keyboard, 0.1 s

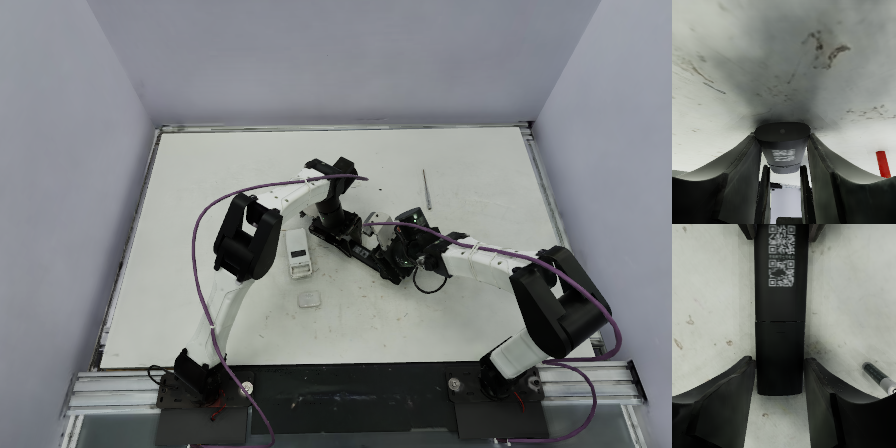R 114 924 446, -49 80 35, 58 0 82, 38. L 25 936 510, 19 97 -13, 59 0 81, 40. Camera 950, -1 85 52, 100 2 0

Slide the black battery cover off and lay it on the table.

R> x14 L> x15
